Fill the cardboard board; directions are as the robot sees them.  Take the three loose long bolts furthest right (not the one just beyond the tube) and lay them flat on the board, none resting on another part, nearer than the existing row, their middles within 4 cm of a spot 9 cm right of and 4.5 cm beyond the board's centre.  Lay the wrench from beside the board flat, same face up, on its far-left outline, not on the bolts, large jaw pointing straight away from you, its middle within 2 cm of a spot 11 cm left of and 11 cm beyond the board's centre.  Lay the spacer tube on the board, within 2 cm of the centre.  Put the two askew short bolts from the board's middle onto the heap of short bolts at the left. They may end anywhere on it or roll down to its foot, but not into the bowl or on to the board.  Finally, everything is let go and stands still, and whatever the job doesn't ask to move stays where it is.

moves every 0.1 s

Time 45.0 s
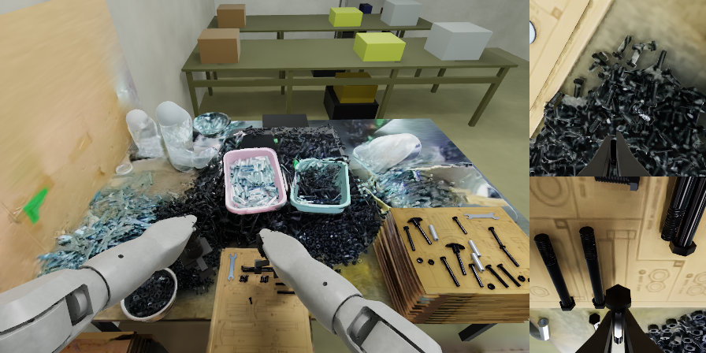C543 R523725360537593500500500600009e553634272 L439721367501600499418500442005e411615276 E500542

R485513499 L470505520
R490513500 L475512517
R493510500 L490516509
R494506501 L503514503
R496502501500500501512 L508508500500501500522
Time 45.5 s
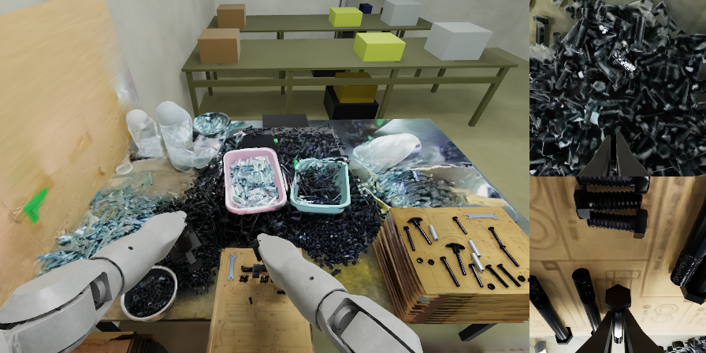C543 R521732360537593500501500600010e544630274 L430725374500600501419501441006e418615280 E500542

R496499501500500501512 L506503499500501500522
R497498500500500501509 L502500500500501500517
R498498500
R498499500
R498499499
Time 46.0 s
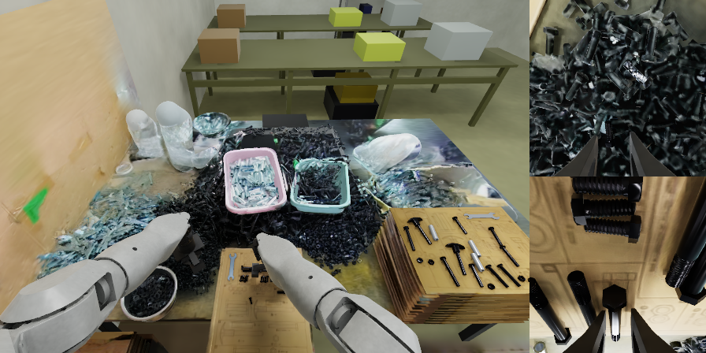C543 R521731360537593500501499600020e543630274 L432726374501600501419501442025e419616280 E500542

R498499499
hold
hold
R500492500 L500493500
R500486500 L500487499
R503475499501501502513 L506478497500501500500
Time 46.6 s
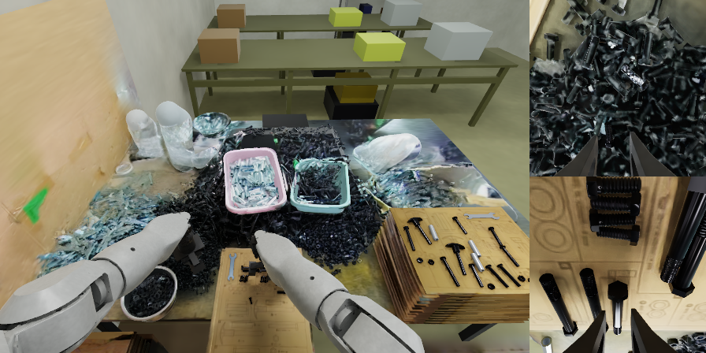C543 R517727360534594499501500600022e547632273 L433724372500600500418500443025e417615280 E500542

R514470494501503503513 L510472494501501500500
R527477486501505505508e563524482 L520478489501503500500
R537488479501506506500e564524476 L526486484501504500500
R540493473500507507500e559523470 L530491482501505500500
R540497470500507508500 L535494481501505499500
